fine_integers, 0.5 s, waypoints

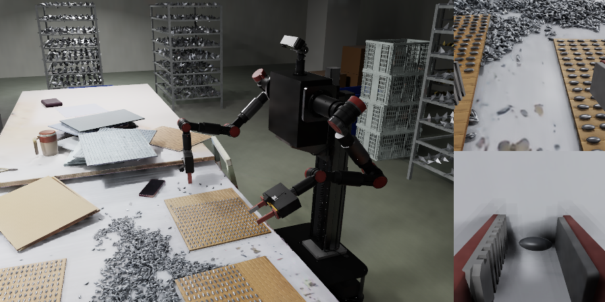R 465 -273 17, -4 1 -100, -17 -99 0, 27. L 382 401 142, 91 0 -42, 1 -100 3, 70. Camera 938 1617 888, -32 -88 -34, -94 34 0
46530,-27316,1685,-31274,2658,558,2657,38214,40089,14216,26303,326,16837,7000

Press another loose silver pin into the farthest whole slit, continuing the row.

46417,-27321,1506,-31271,2674,531,2694,38113,40117,13994,26311,322,16833,7000
